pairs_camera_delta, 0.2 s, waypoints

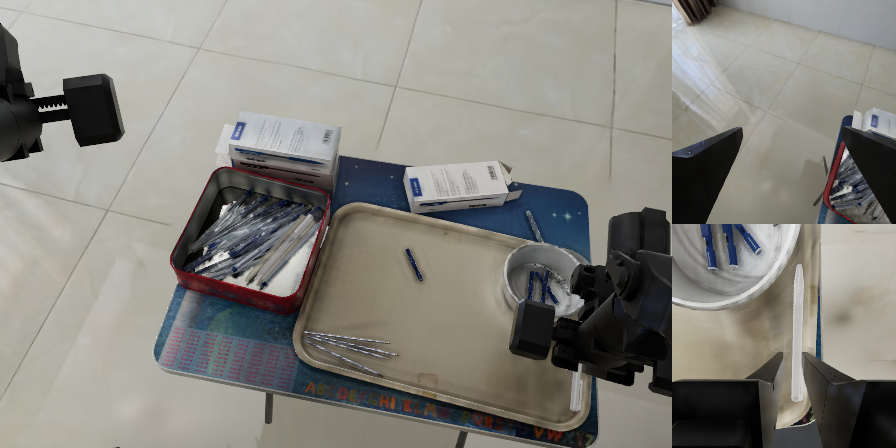R 293 170 715, 4 47 88, 96 24 -17, 16. L -307 -109 603, -18 -25 95, 97 -18 14, 86. Camera 719, 0 -54 -84

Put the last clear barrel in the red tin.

R: position x=+0 y=+2 z=+3 rotation rx=-0.1 ry=+0.1 rz=+0.1 grip=+1 | L: position x=+0 y=+0 z=+0 rotation rx=+0.0 ry=+0.1 rz=+0.2
